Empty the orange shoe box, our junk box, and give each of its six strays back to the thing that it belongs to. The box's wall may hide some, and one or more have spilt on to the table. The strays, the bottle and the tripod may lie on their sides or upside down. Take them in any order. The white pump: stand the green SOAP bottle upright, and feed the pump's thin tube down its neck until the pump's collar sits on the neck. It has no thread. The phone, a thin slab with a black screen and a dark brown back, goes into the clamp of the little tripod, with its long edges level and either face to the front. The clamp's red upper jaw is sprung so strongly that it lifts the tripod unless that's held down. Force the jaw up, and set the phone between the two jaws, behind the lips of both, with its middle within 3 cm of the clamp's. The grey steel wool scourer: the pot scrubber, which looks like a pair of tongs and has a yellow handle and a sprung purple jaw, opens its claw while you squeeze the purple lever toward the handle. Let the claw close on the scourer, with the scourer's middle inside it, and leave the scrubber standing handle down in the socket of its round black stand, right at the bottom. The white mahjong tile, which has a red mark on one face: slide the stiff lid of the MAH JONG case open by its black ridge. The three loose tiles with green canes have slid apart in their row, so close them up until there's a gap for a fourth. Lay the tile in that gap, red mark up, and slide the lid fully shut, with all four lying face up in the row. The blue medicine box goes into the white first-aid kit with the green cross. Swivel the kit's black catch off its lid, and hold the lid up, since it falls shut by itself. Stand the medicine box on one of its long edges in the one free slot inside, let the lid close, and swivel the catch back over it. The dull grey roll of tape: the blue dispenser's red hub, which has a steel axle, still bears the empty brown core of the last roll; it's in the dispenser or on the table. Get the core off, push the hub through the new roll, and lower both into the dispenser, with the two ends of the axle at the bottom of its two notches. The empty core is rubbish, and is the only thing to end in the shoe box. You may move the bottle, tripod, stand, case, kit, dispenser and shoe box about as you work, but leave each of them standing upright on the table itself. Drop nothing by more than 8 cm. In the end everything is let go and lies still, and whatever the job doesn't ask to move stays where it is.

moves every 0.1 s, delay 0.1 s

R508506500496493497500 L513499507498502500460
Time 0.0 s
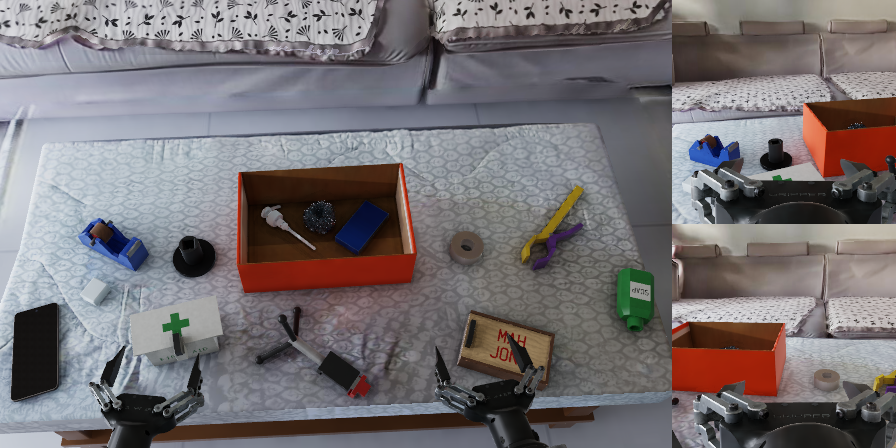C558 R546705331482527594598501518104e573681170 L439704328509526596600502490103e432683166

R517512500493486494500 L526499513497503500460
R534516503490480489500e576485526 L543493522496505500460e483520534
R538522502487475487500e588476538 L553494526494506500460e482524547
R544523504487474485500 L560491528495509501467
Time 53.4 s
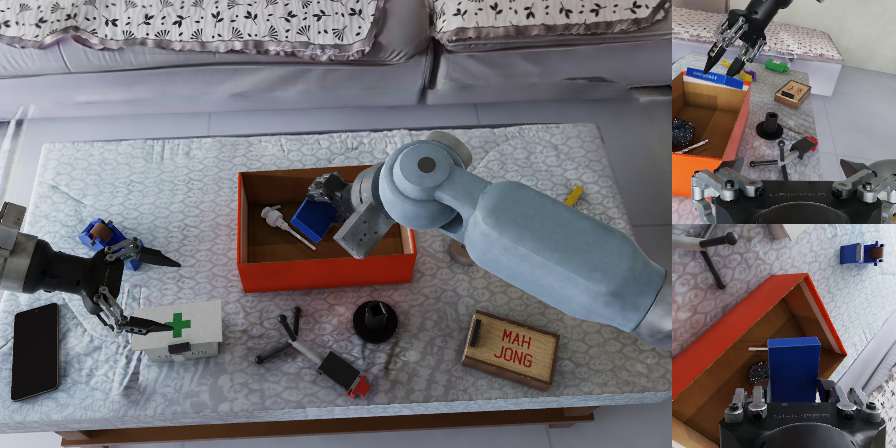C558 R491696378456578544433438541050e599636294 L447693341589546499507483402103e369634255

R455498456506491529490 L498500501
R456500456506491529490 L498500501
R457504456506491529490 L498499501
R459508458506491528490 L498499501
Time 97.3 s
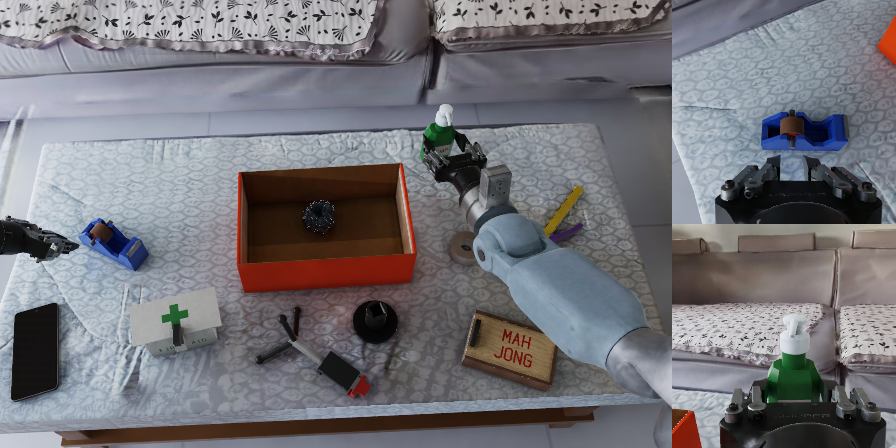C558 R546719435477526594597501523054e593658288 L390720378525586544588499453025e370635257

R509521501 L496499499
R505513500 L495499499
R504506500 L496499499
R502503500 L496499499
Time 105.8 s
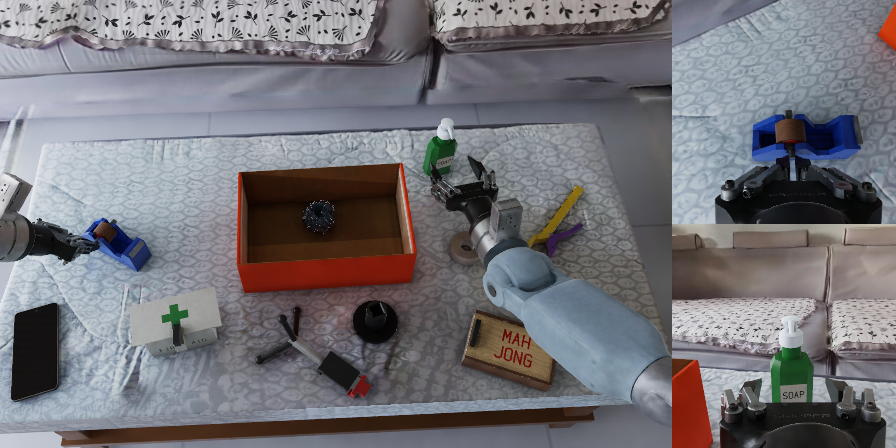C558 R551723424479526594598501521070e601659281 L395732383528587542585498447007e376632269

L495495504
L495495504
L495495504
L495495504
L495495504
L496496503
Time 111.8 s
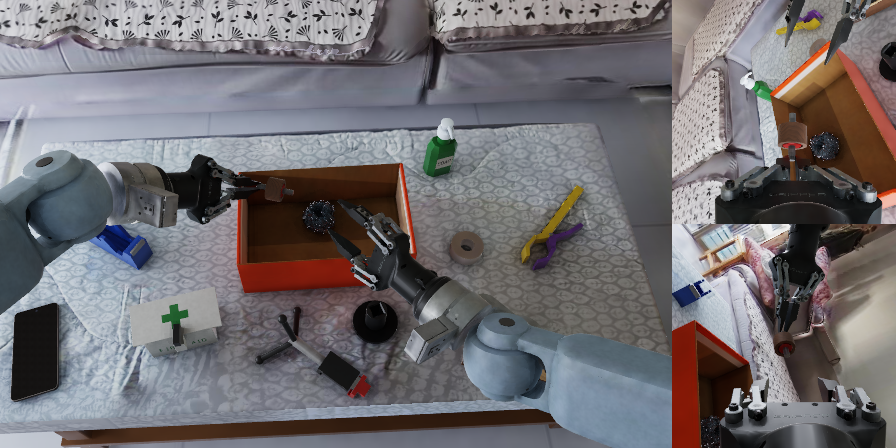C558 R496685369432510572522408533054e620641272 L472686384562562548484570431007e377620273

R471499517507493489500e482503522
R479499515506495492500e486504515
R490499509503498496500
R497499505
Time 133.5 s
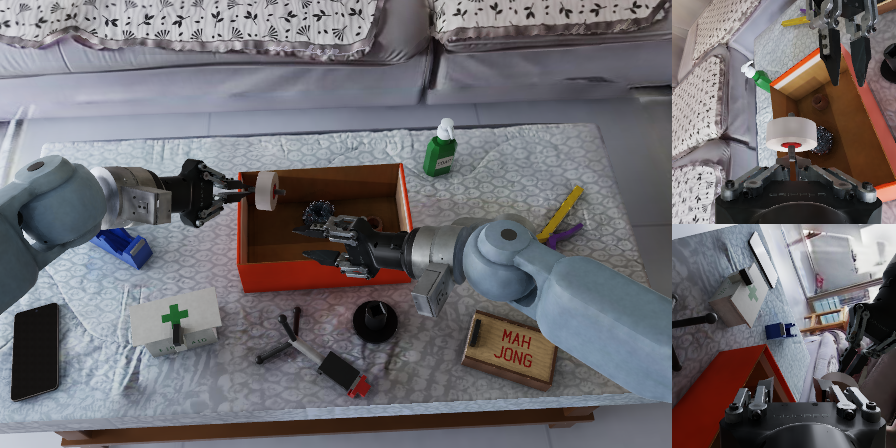C558 R485697363415542532467410530041e614645278 L466689384559564550495564424007e376621271

R506522480518481485500 L442522504485476497493
R506522480517481485500 L443522503485477498493
R505522479517480485500 L444520504486477497493e493511488
R504521479518480486500 L442521505486477496493e494513489
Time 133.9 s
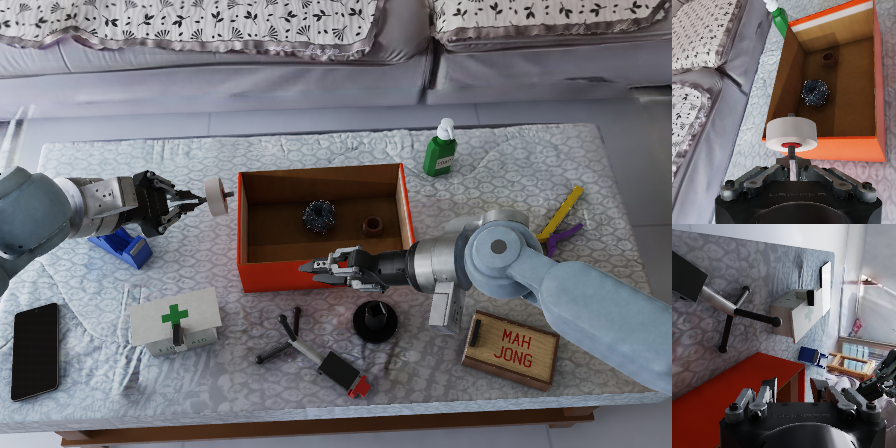C558 R488706355418553521445417493037e614643279 L445698384546572552525546415007e372622265

R502521478518480486500 L442522504486476494493
R501521476518479485500 L441522505487476494493
R500520476517479485500e498483510 L440522505488476493493
R500520475517479486500e498480511 L440522504488476492493
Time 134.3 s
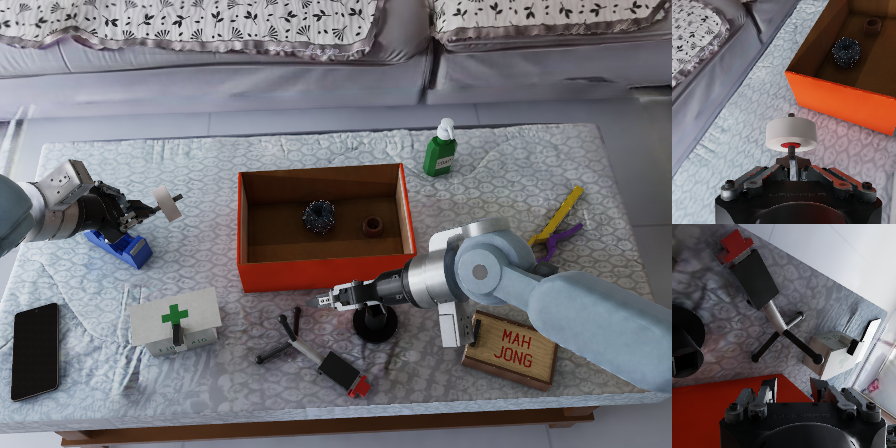C558 R491716347426566514436438454037e613641280 L424707385536578551556526421007e371626263

R502520476518479486500 L438522504487475493493
R502521475518479485500 L438522504486475493493
R499516478514483489500 L453517504488481495493
R497511482509487492500e496486509 L467513504491486497493
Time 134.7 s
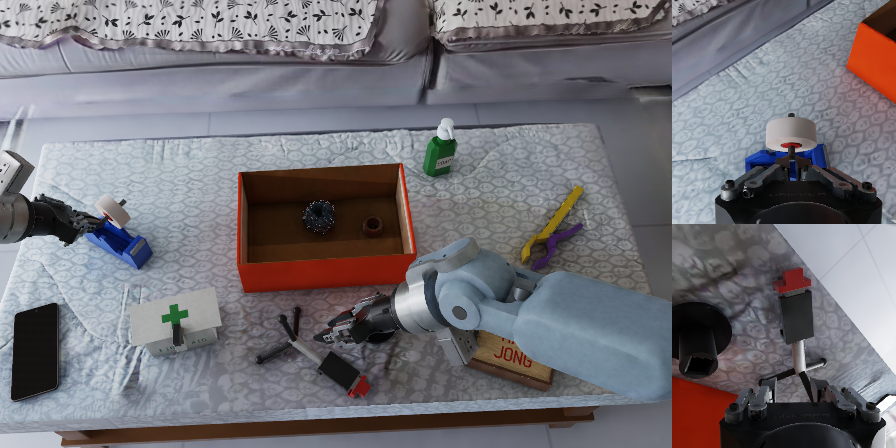C558 R493725339437577513444467424037e612635284 L401716385528584546581505441007e372629263

R499505490504494496500e497488507 L484505504495493498493
R498500496 L494501503
hold
hold
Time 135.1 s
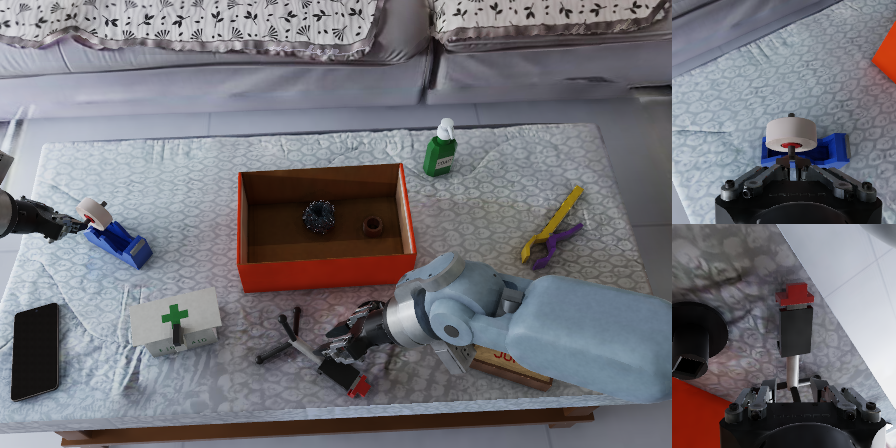C558 R493727336440579513449474418037e611632286 L394718385527586543586499449007e373629265

hold
R493511500 L502501500
R486523501500498500500 L502503499
R485527501 L502505499
R487523503 L503507498
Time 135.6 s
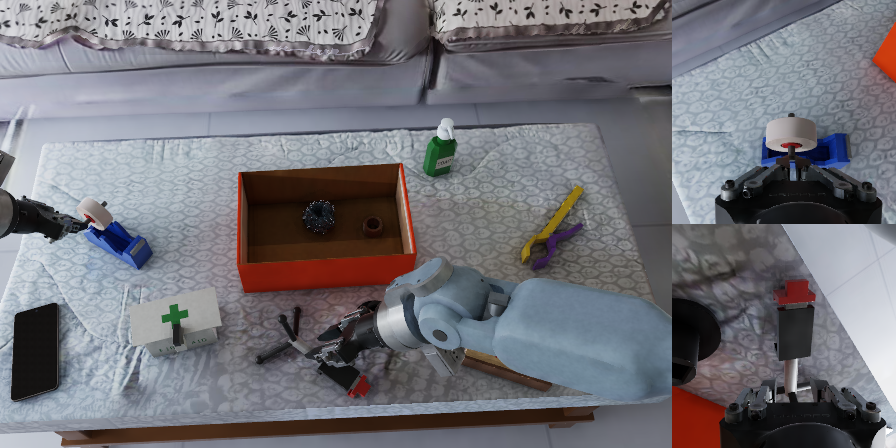C558 R489732336440579512450474417037e608634288 L394718385526586543586499449007e373629266

R493513503 L503509499e501495503
R498507501e495495506 L503511499e502495504
R501502502500501500463e497491505 L500514500
R500501501501500500463 L499514500
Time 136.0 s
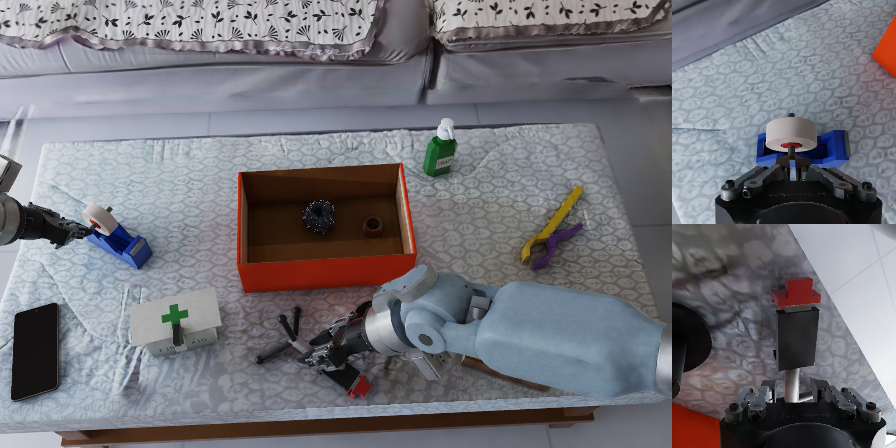C558 R486736336440579512450474417031e604636291 L395722385527586543586499449007e374629266

R500500501501500500474 L500511499
R500501499500500500485 L499510499
R500501499500500500485 L500509501
R500501499500500500485 L500510500e503496505
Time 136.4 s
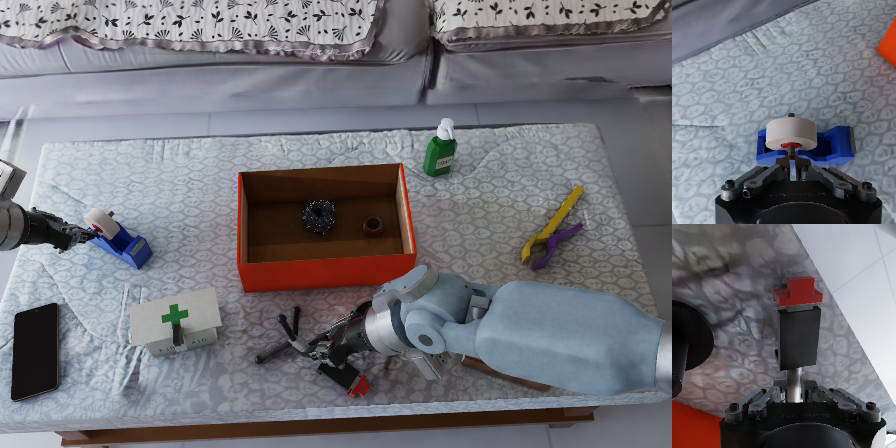C558 R486736337439579512450475417016e604635292 L395726385527586543586499449007e375630267

Re498493504 L500509499e502495505
Re497492504 L498505500
L500504501
L500506501
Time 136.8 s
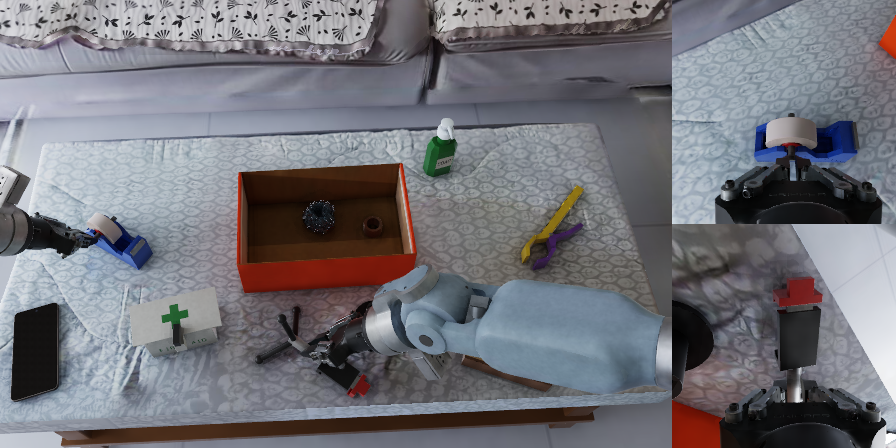C558 R486736337439578513450475417016e603633292 L395729385527586543586499449007e375629269

L500506500
L500504499
hold
hold
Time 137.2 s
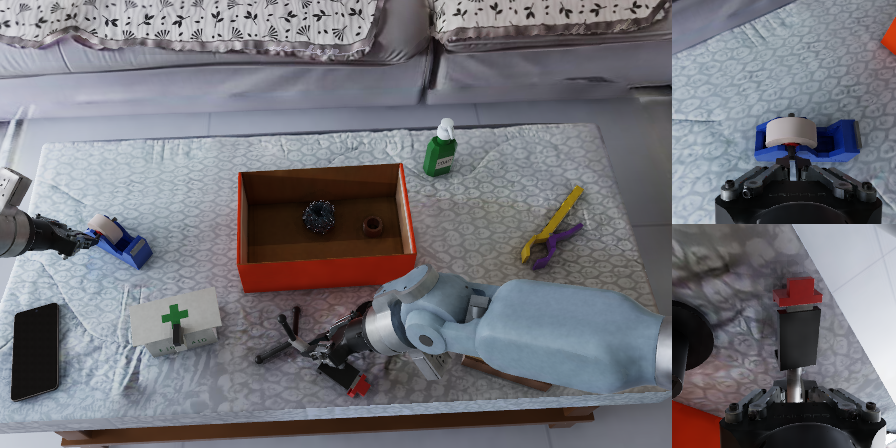C558 R486736337439579513450475417016e603633292 L395730385526586543586499449007e376630269

hold
R500486499 L501501500500500500514
R500471500 L501501500500500500513
R496459503492507502490 L495491491500500500511
R492456504483514504490 L489481481
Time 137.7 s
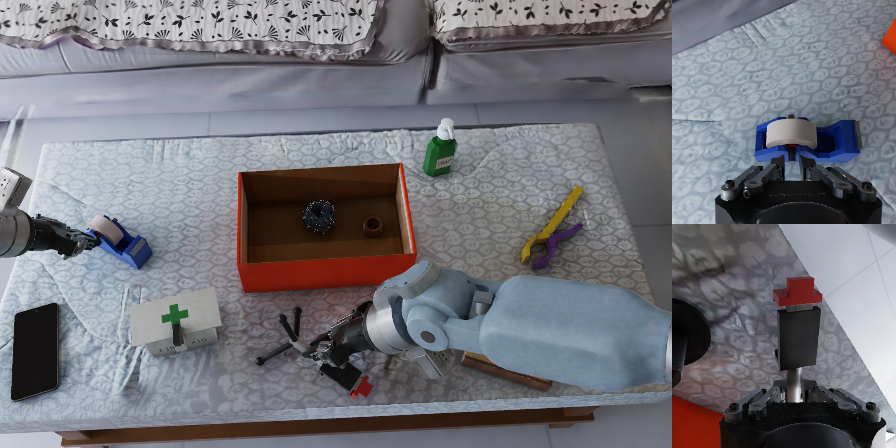C558 R486731335440580510448472419016e604630292 L396730384527586543586499448018e375629268

R491467504479518505490 L479482467499492500500
R492477507477520505490e494488507 L477489457497485501500
R492485506475521505490e491487510 L485498452495483500540e478488458
R493486507476520504490 L489502455495483500540e483489464
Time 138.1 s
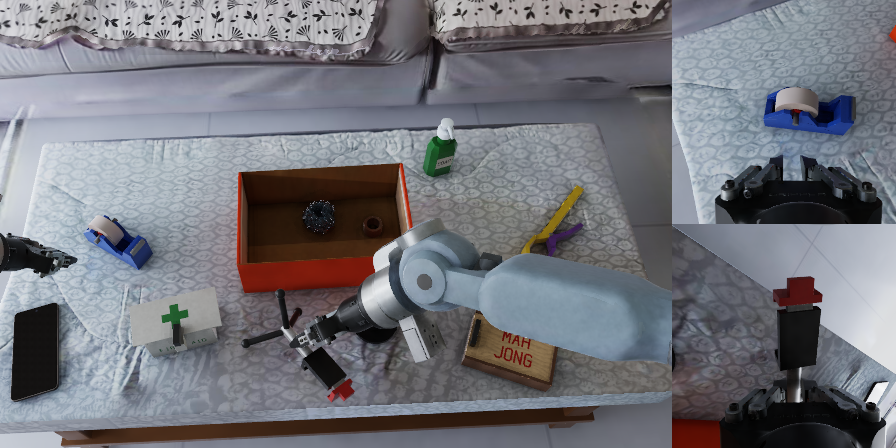C558 R482719334437578499433445450016e603627293 L388725371519588544593498462024e367625255

R494492506476520504490 L487505455495483501540
R492494505475521504490 L487505455495482501540
R491497505475521505490 L486506454495482501532
R491498505475521505490 L486504455495482501519
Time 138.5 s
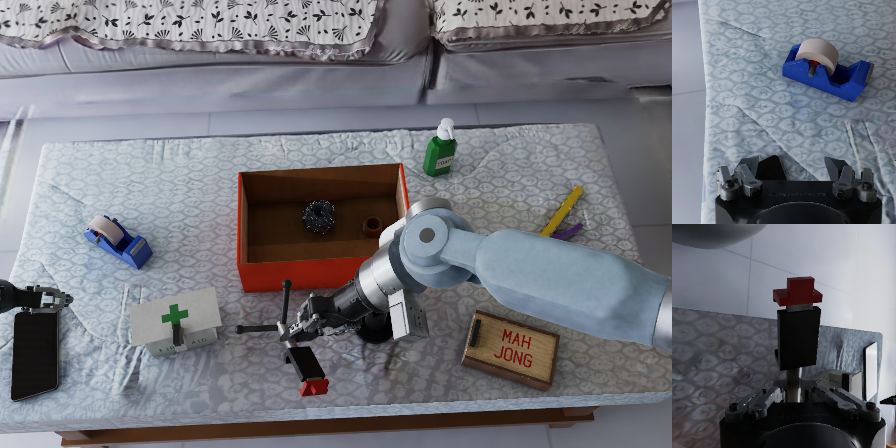C558 R479717333432572489428431495016e600627296 L383727354507591542599497489079e362621242

R492500505474521504490e494505503 L485504455495481501506
R492499504475521504490 L487504456496481501500
R492500504475521504490 L490503465497486500500
R492500503474520504490 L492503473497490500500
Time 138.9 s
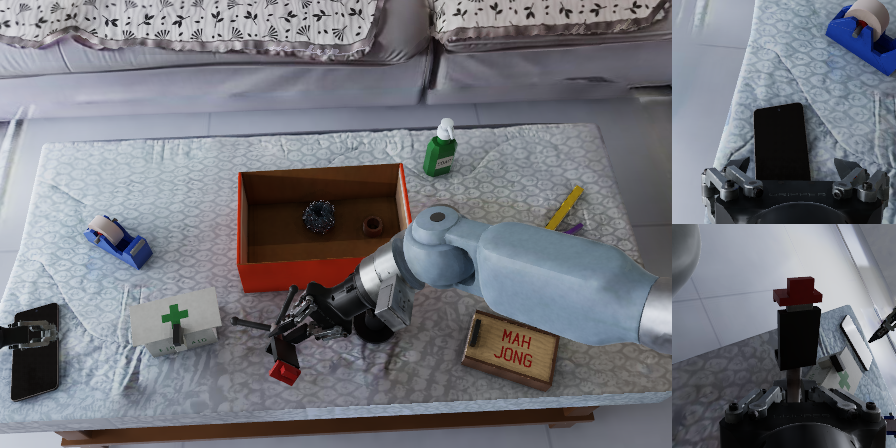C558 R475716333424563485438435543016e598629297 L378728337496593536599499515092e360620233

R492502503474520504490 L494501486498494501500
R492503503475521505490e503521492 L497500494
R492507503475521505490e504525490 L498500497
R493509503474521505490 L498500498
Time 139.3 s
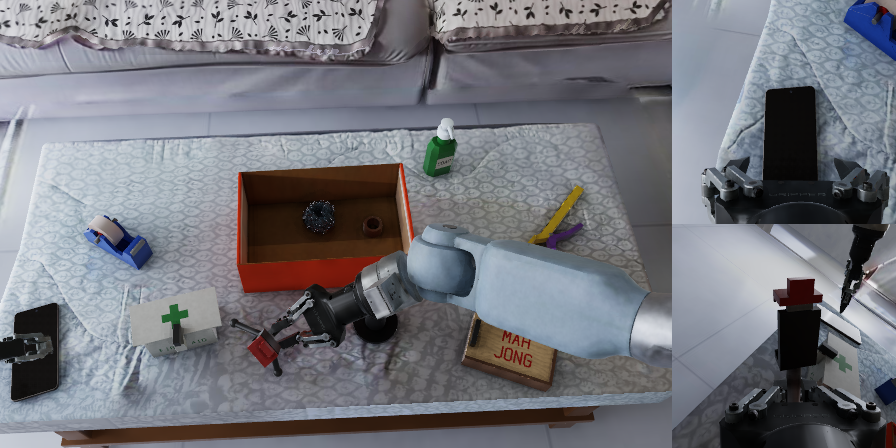C558 R471717332416553486459457580016e598636295 L377729333493594534598500522092e360619230

R494512504474521504490 L497500498
R495515504474521504490 L497500498
R496513504480517504490 L497500498
R498510503485513503490e503519489 L497500498
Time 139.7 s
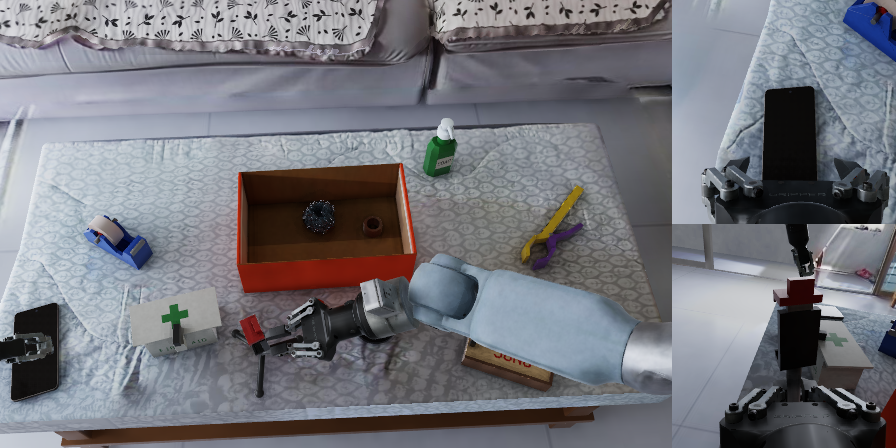C558 R468723332411545492487490599016e599644292 L378729333493594534598500522092e360619230

R499502505493507502490e503512492 L497500498
R501498505499503501490 L497500498
R501496506 L497500498
R501497505 L498500499
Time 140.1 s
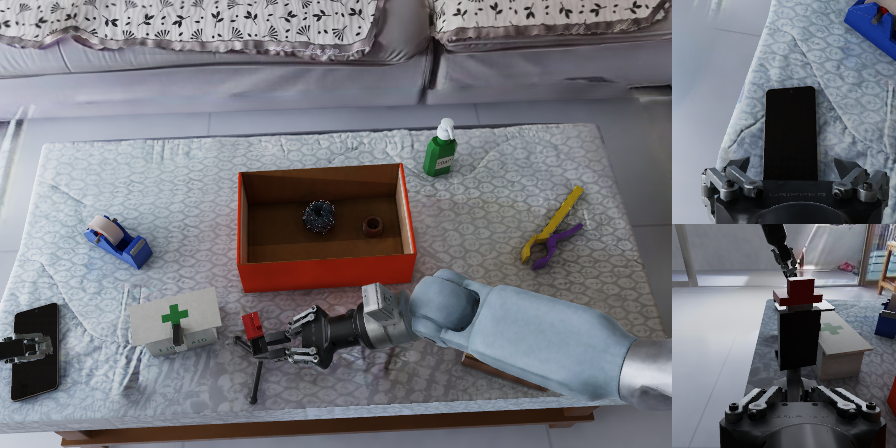C558 R467725331410543495495500600016e600648289 L377729332493594534597500522092e360619230

R500497504
R500497504
R501498503
R501498503
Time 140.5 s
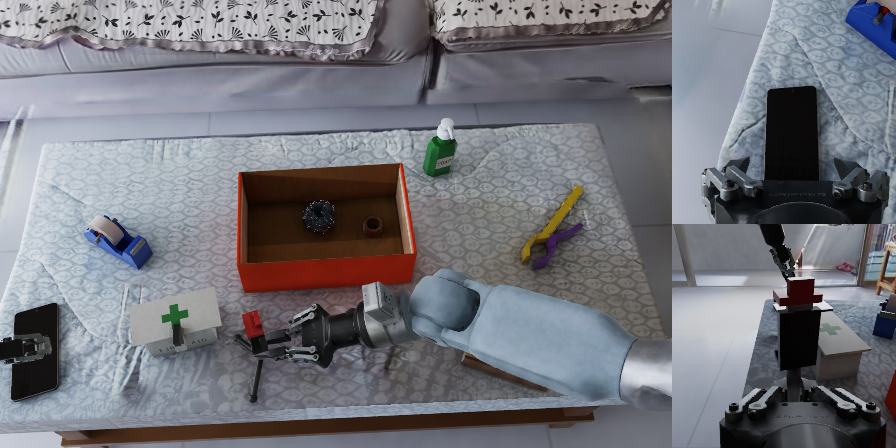C558 R467725332410543496495500600016e600648289 L377729332493594534597500522092e360619230

R501498503
R501498503
R501498503
R501499502
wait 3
R500502500 L500508503
R500505500 L500517506
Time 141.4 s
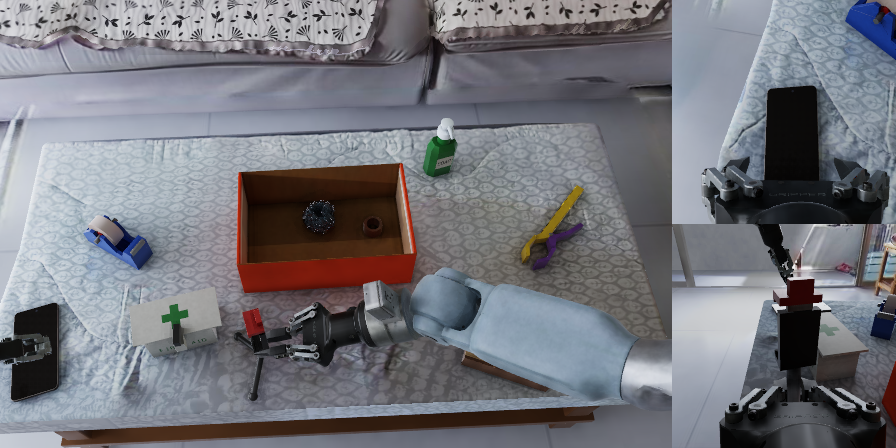C558 R467724333410543496496500600016e600648289 L376729332493594534597500523092e360619230

R500504499 L502514504
R499504498 L504512504
R499504498 L503512507
R499505498500500501490 L504514506
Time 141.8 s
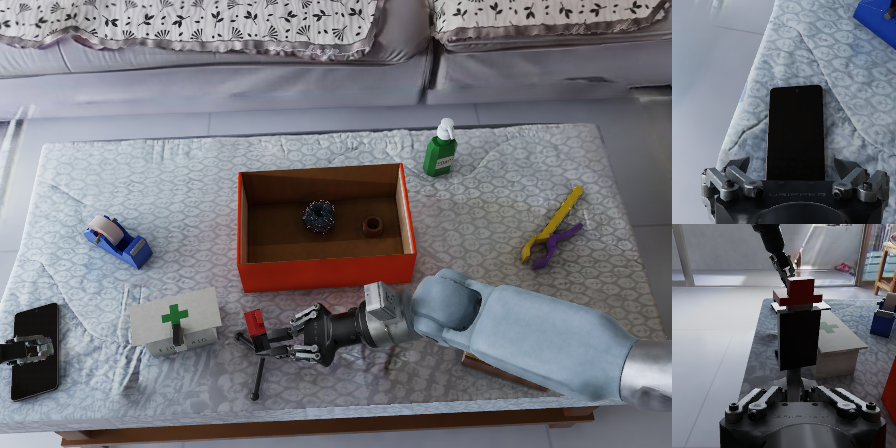C558 R468725333410543497496499600016e600649289 L376734334492594534597500523092e360620232

R499504499 L503509504
R499503499 L503507504
R498501499 L504507505
R498501498 L505509505
